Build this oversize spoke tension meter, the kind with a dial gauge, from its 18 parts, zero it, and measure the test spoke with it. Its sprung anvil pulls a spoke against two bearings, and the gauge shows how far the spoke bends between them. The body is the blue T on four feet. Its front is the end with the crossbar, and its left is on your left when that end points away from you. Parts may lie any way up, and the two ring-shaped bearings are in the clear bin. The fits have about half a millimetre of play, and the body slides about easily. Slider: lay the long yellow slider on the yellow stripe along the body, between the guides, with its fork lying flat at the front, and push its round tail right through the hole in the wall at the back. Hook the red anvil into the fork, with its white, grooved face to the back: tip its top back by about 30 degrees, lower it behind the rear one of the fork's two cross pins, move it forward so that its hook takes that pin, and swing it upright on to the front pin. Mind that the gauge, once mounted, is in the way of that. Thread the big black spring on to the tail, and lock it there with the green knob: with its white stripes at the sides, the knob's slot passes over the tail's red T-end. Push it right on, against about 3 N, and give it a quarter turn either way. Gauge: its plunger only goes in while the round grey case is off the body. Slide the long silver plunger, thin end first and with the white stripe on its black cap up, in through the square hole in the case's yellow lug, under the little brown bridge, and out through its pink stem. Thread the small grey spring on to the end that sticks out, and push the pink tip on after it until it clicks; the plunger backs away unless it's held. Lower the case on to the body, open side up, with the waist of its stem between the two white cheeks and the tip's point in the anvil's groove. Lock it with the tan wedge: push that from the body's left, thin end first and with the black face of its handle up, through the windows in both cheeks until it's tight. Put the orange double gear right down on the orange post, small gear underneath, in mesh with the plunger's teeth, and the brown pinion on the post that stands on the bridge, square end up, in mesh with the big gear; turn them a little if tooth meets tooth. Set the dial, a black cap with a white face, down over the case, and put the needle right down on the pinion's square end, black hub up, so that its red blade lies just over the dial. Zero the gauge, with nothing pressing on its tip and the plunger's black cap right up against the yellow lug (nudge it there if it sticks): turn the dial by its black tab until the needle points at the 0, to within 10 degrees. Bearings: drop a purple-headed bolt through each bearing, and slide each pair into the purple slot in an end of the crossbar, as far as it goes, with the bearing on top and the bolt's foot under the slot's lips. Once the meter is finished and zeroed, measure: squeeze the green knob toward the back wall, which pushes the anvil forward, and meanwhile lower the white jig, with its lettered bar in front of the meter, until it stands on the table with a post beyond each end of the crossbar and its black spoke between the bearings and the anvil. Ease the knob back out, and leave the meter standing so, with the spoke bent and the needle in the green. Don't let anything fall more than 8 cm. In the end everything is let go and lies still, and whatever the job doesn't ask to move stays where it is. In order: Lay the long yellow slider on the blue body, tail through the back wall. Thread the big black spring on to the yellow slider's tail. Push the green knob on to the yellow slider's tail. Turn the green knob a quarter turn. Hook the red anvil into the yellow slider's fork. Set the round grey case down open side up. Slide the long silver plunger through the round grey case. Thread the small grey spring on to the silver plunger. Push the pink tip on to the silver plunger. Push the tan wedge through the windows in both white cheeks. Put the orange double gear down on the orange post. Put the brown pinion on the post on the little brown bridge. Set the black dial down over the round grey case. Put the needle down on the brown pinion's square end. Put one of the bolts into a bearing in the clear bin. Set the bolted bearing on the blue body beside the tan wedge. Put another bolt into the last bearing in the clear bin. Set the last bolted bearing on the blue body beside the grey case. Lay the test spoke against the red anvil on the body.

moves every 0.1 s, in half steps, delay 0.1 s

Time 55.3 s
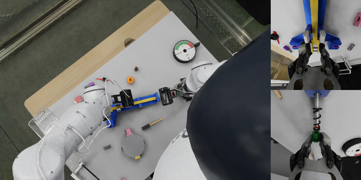C579 R548763298483598496475500597023e629666304 L469762279502600500525500403025e447640230

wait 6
R496500499
R493500500503502502490
R488500499
R486500492
R486500492
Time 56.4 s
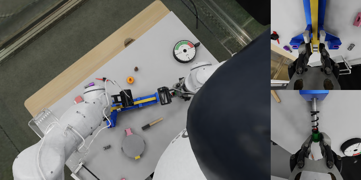C579 R546763298482598498476498597023e628666303 L469762279502600500525500403025e447640230

R485500496498498499490
R488500496
R487500497
R488500496
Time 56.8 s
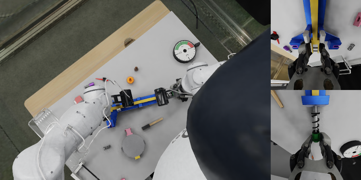C579 R543763297482598497475498597023e626668303 L469762279502600500525500403025e447640230

R488500496500498500490
R494500498
hold
hold
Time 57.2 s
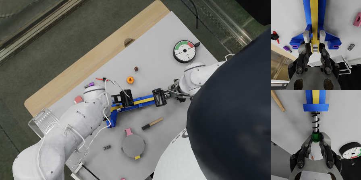C579 R541763297482598497474498597023e624669303 L469762279502600500525500403025e447640230

hold
R496500499
R490500497
R485498496
R485498496
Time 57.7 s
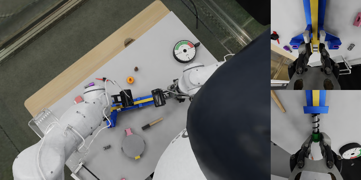C579 R540763296483598497474498597023e623670303 L469762279502600500525500403025e447640230

R482498494
R482500494500502503490
R488500496
R492498497
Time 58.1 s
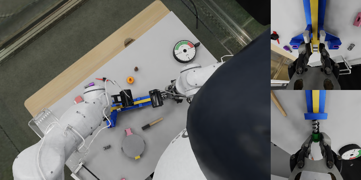C579 R538763296483598497475498597023e621671302 L469762279501600500525500403025e447640230

R492498497
R494498498
R494498498
R492498497
R492498497
R494498498
R494498498
R492498497
R492498497
R494498498
R494498498
R495498496484500498490
R495498496468500493490
R496498499463502492490
R496498499465502493490
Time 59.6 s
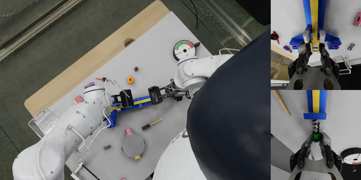C579 R539763295487597479475517595023e618671304 L469762278501600500525500403025e447640230

R494498501465502493490
R493498500463502492490
R493498500463502492490
R493498500463502492490
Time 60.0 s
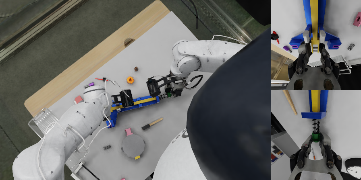C579 R539763295493590457477540589023e612672307 L469762278501600500525500403025e447640230

R493498500463502492490
R492498501466502492490
R492498501466502492490e426492524
R492498501463502492490e413488524
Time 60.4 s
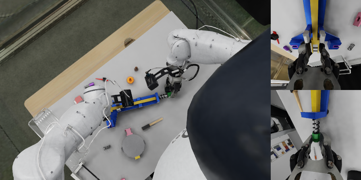C579 R539762294498573432481567572023e600673309 L469762278501600500525500403025e447640230

R495498504481500495490
R492500504
R494500501
R494498501
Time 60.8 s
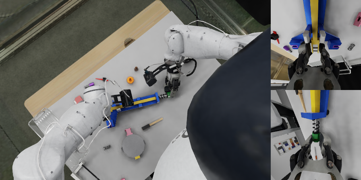C579 R539762294500567426483573566023e592671311 L469762279501600500525500403025e447640230

R494498501
R494498501
R494498501
R494498501
R494498501
R494498501
R496500499
R496500499
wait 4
R496498499499500502514
R496498499499500502514
R497500500500500500511
R506502499
R507502498
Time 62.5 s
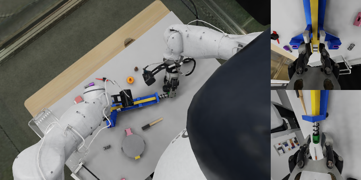C579 R537762294499567426483573566036e591671311 L469762279501600500525500403025e447640230

R507502498
R508504499
R508504499
R508504499
R508488516
R508474532
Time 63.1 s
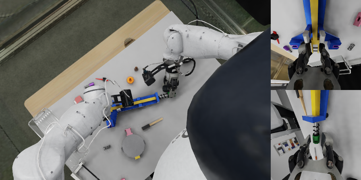C579 R537761295499567426483573566036e593670312 L469762279501600500525500403025e447640230

R506478528516500502500
R505490509531500506500e569472528
R510496490534496508500e575470524
R519498489535494507500
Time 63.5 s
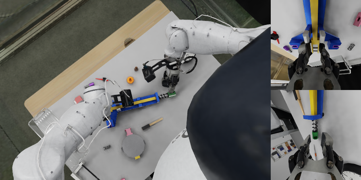C579 R537758299496579439481559579036e602667316 L469762279501600500525500403025e447640230

R513496487534496508500
R515498484534496508500
R513498483534498508500
R515500481532498507500
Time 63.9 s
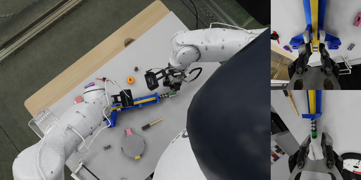C579 R537757299489593464478533592036e613663316 L469762279501600500525500403025e447640230

R515500481534498506500
R513502483535498507500
R510508480528496506500
R511516479520496503500
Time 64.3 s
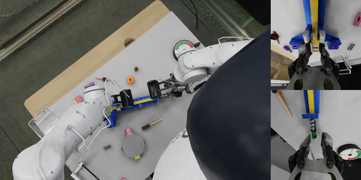C579 R537757298483598488476508597036e618663314 L469762279501600500525500403025e447640230

R509520485510498500500
R507518485
R506518495
R506520495
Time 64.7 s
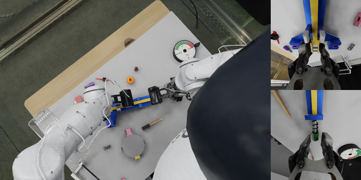C579 R537760297482598493475503597036e618664313 L469762279501600500525500403025e447640230

R508520493
R508518493
R508512493
R509506495
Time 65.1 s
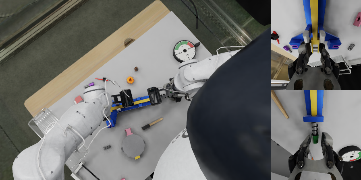C579 R537762296482598493475503597036e617665312 L469762279501600500525500403025e447640230

R508504496
R508504496
R508504496
R508504496
R508504496
R508504496
R505504496
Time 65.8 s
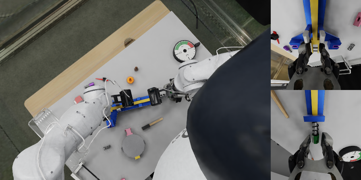C579 R537763296483598492475503597036e617665312 L469762279501600500525500403025e447640230

hold
hold
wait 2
R500500500500500500464
R500500500500500500464
